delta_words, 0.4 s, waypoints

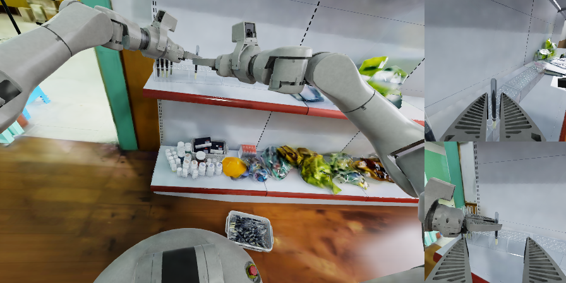R 21 180 642, -44 26 86, 89 0 46, 118. L -35 208 756, 65 31 70, 73 0 -68, 26. Base. Head -14 42. Camera 1047, 9 65 76, 99 -14 0

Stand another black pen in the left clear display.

R right 0 open 1 L left 22 up 17 near 27 tipnear 2 tipleft 1 open 10 B500500500 E500500
